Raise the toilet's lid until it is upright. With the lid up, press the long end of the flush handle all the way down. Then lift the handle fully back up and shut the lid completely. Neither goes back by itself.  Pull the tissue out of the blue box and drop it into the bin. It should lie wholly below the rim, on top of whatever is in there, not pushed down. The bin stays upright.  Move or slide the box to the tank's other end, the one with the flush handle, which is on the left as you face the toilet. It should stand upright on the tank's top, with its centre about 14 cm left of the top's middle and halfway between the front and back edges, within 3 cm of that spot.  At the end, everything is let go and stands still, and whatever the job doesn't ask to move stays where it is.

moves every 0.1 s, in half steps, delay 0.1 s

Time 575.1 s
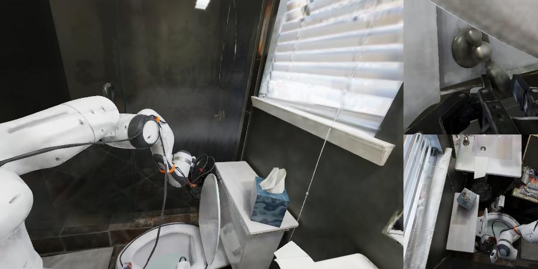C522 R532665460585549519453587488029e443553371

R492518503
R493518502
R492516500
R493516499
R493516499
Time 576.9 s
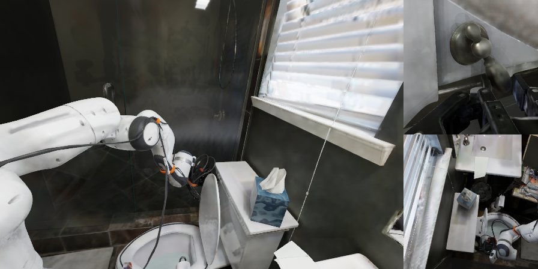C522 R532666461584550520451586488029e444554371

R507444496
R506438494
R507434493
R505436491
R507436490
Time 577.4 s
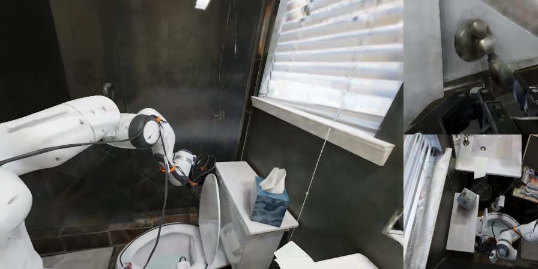C522 R531664462583551520450586488028e444552371

R510438490
R510438490
R510442490
R511444488
R511448488
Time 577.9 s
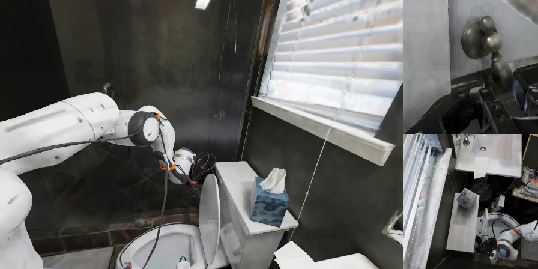C522 R531662462583552520449585488028e444550371

R511448488
R511448491
R511450491
R511452491
R511458488500502494500
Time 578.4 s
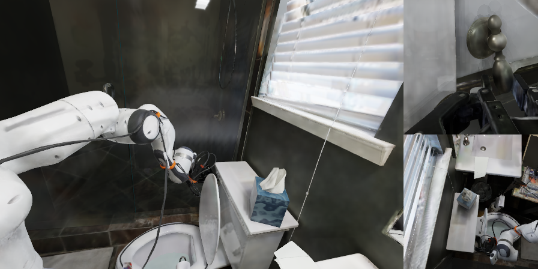C522 R531660462583552520449585488028e444548371

R511470488500502494500
R511482488500502494500
R510492493
R510494498
R510494501
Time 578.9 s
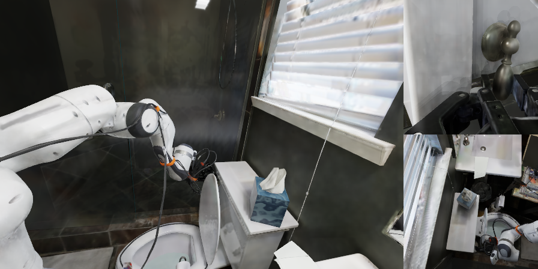C522 R531657460583552519450585487029e443544371

R509494503
R509494503
R509494503
R509494503
R509494503
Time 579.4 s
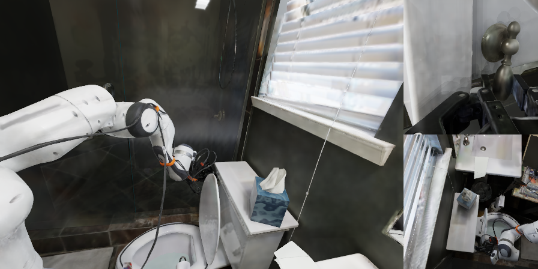C522 R531657460584551520450586488029e443544371

R509494503
R509494503
R509494503
R503504503500500497505
R496512501500500497505
R479512499499500499505
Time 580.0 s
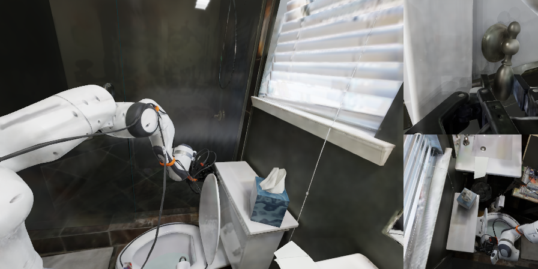C522 R531656460584550519451586489032e443544371

R460514498
R432512496
R407510493
R380492487500498508500
R360480479500498511500
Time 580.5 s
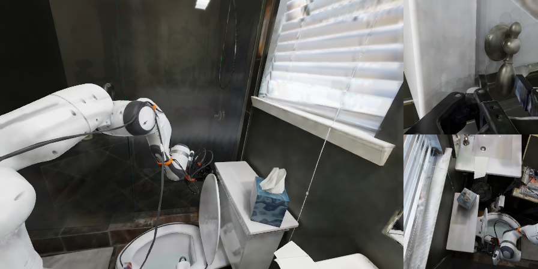C522 R529654460587546518456589489035e440541372

R373448458496498524500
R393422441492496537500
R424400424488498547500
R440390412485498555500
R457394406480500561500
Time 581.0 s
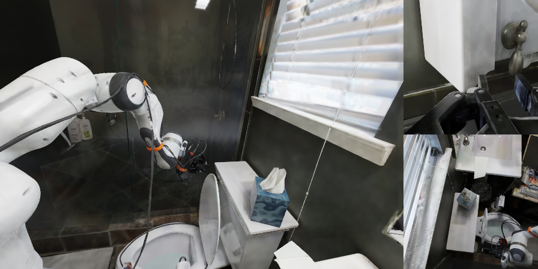C522 R519637456585550517451587490035e434521369

R469400406479502563500
R479410410476500563500
R486416420479498563500
R494436425481496557500
R506452428484494551500
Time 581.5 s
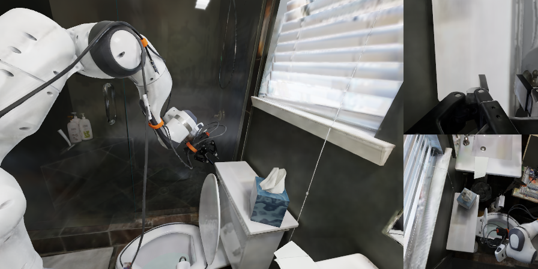C522 R527613436568573500428568486035e441498352

R514478430487494543500
R517498436488494536500
R522514440489494531500
R524524446492492528500
R515540464496492527500
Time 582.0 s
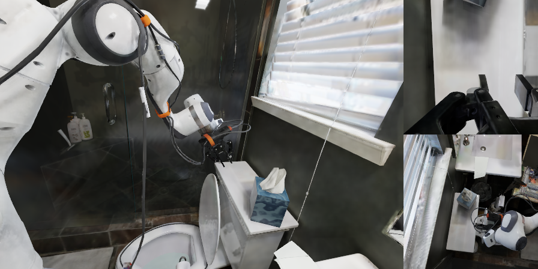C522 R541606414553584487415551483035e448491340

R505554480500492523500
R485570507502490518500e520524514
R469584532505488515500e517532525
R463572547507488513500
R467554554510488510500
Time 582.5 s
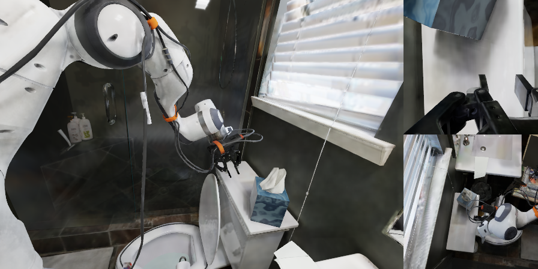C522 R545612405548586482412545482035e451492339

R473536554513488510500
R477524556514490508500
R478522554514490508500
R477522553511490508500
R478520546510490507500
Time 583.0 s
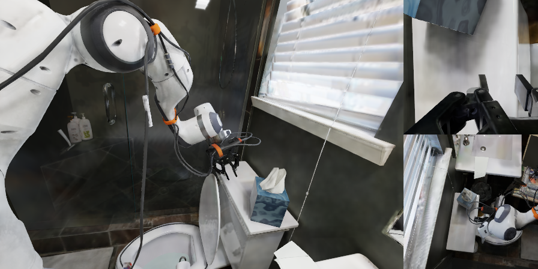C522 R543615406547587484412544481035e452494340

R486516534506492506500
R493508521504496504500
R500502511
R506498506
R506498503
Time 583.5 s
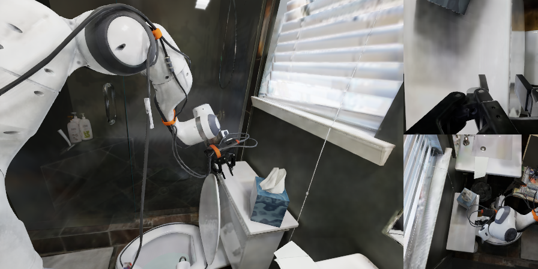C522 R540618411544589489411542480035e452495341

R506498500
R503500497
hold
hold
hold
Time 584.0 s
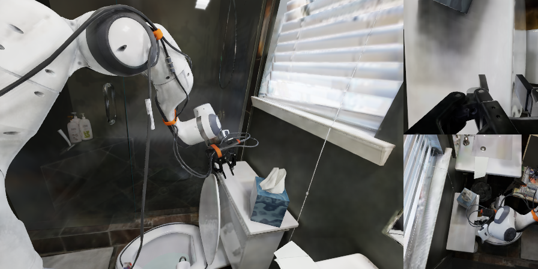C522 R541618412544589489411542480035e452495341

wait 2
R472498492
R442498486
R413498478
R392494468
R373490458501502493500
R362488453503502491500
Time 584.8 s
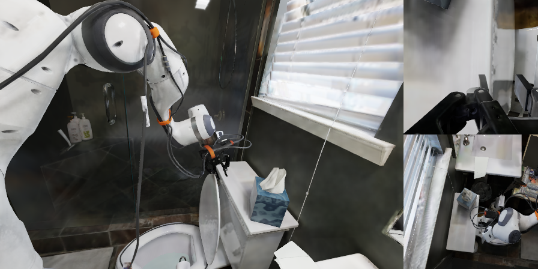C522 R532620412543589488411540478034e449493341

R342500445503502491500
R328512440503504494500
R321524438506504494500
R319534437506504494500
R321546438506504494500
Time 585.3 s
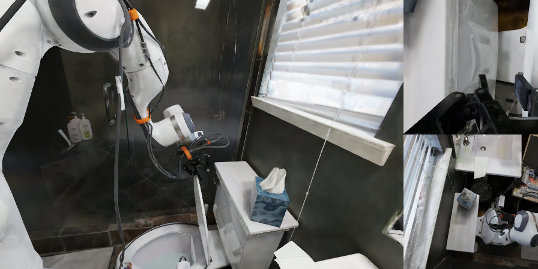C522 R510620407548587488414545477034e440485338

R326554438507504496500
R333564439506504497500
R340568438506504497500
R348576442506504497500
R353582442504504496500
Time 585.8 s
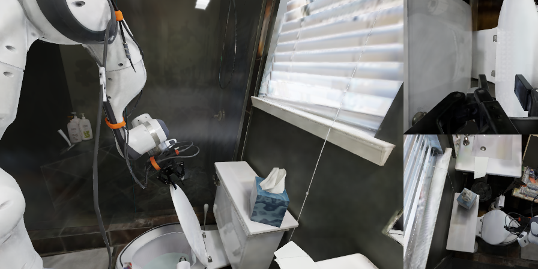C522 R482631401551585490415548478034e431483339

R363594446506502497500
R369602449507502498500
R380612451508500500500e463548570
R386620454510500501500e462558577
R393628455511498503500
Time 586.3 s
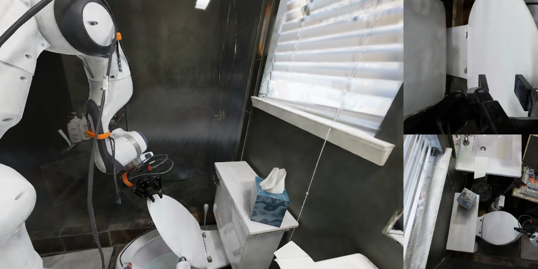C522 R456649394552585494416550479034e426490349

R402634458511498503500
R413640463513498504500
R422644472513498504500
R432652476513498504500
R436656480513496504500
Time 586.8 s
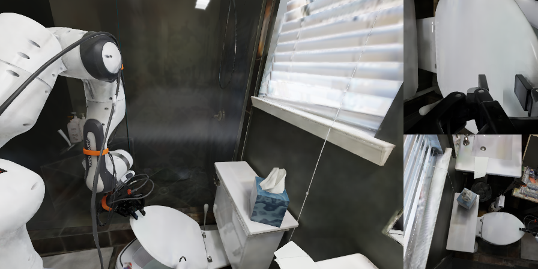C522 R440671389551586501416550479034e420505363

R442662483514496505500
R447664485514496505500
R459662488514496503500
R470660491513498501500
R483648495511498500500
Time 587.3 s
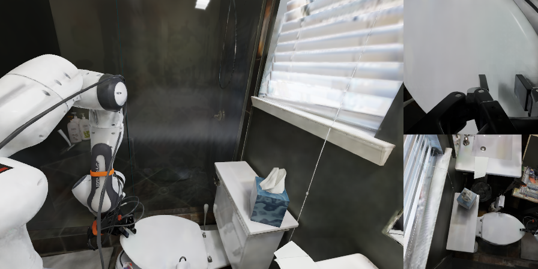C522 R430695386548587507415549479034e416526374

R493640499508500500500
R501616501507500498500
R503598503507500498500
R504572504507500498500
R504554504507500498500
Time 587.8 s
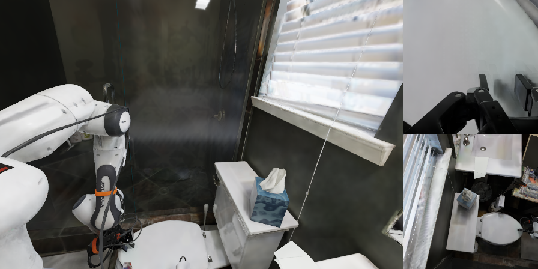C522 R428718385548587509415549480034e415547378

R504538504
R507526504
R507518504
R509514503
R510512501
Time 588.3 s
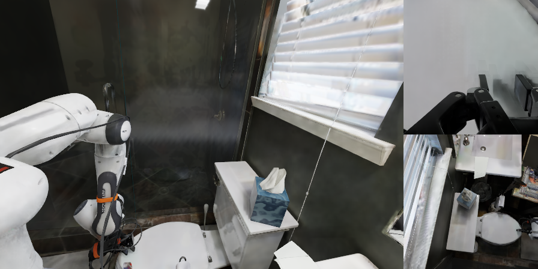C522 R427723385548587509415549480034e415554378

R511510500
R511510500
R513510498
R513510498
R514512497
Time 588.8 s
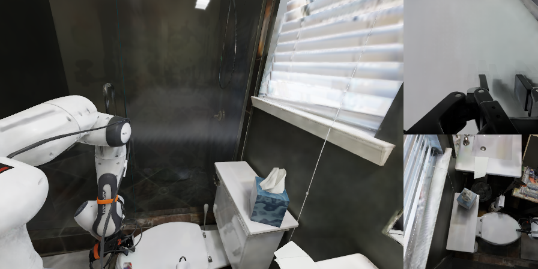C522 R427725386548587509415549480034e415555378

R514510497
R514510497
R514510497
R514510497
R514510497
R514510497
R514510497
R514510497
R514510497
R514510497
R514510497
R514510497
R514510497
R523458500504498499540
R530408501504498499540
R558364503503510497540
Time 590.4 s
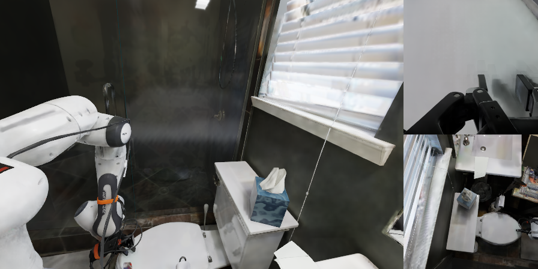C522 R428725386548587510415549480041e416554377

R582328501503520497540
R606314497501532499532
R617310491499538499523
R621316484497540500514
R618320481496540501505
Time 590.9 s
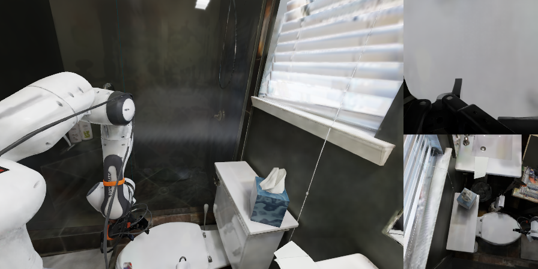C522 R443701392551586505415552494085e422533375

R611324480496540501500
R606326480497540503500
R597326483503542503500
R593326484509544505500
R589324483514546505500
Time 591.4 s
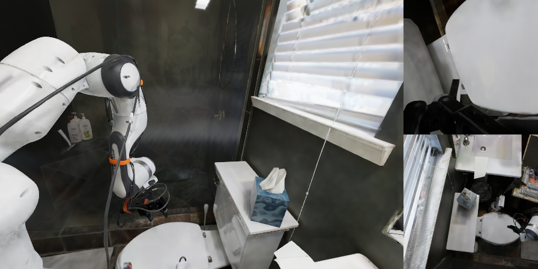C522 R467671396551585490417552520087e432508362

R586324483519548507500
R582324482521548507500
R579326482521548507500
R575328483521548507500
R573330485520550505500
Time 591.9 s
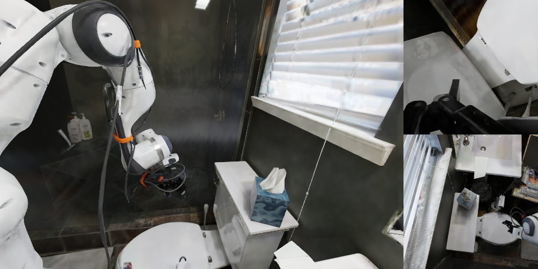C522 R485644398545588487425546548087e436491347

R572332483518550504500
R570334485518550504500
R575336489520550502500
R580338491520552502500
R589346488520554502500
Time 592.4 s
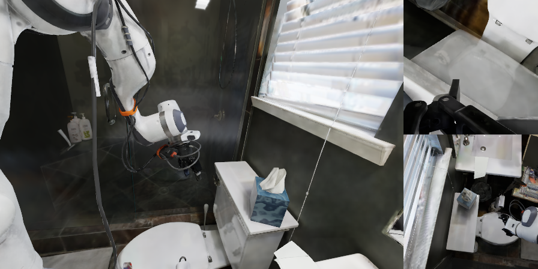C522 R502615400538591486445534576087e434479331

R595352486520556505500
R606364477520556505500
R614374468521556504500
R628390454520556502500
R633404442520554502500
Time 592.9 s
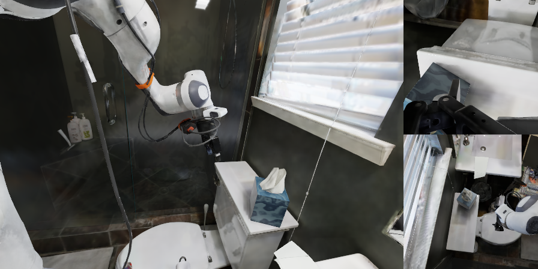C522 R522588398531594489475520595087e434475323

R639422431520554502500
R644436425521554504500
R647448422520554505500
R651456424520554505500
R630480440513538504500
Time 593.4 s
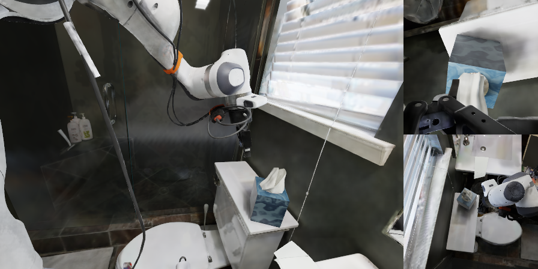C522 R549572385527596494508504600087e439477320

R608500454506524503500
R565512479500512503500
R531514494497506503500
R510506501
R501500499
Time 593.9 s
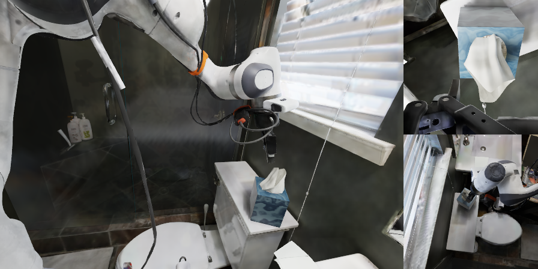C522 R565572378527596496521499598087e447481322

R497496497
R496496496
R497498497
hold
hold
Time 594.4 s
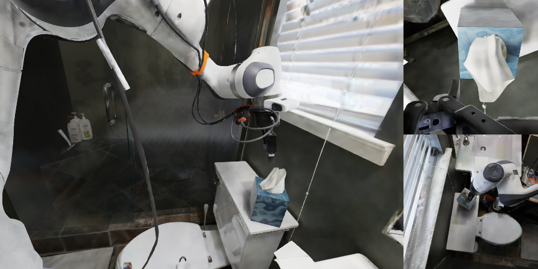C522 R565572378525597495521500598087e448481323

hold
hold
hold
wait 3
R514544491
R528592483
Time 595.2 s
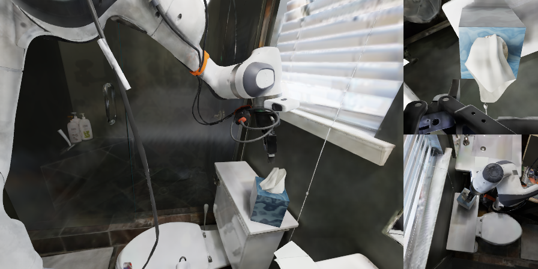C522 R565572378525597494522501598087e449482324

R536622482
R541636487
R534616491
R527588492
R517546497
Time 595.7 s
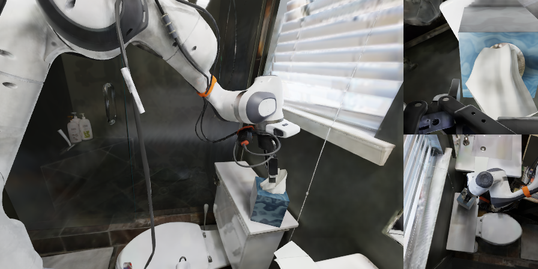C522 R570592375524597492523502597087e455488328

R511516500
R509498503506498497500
R507492501506498497500
R504494501
hold
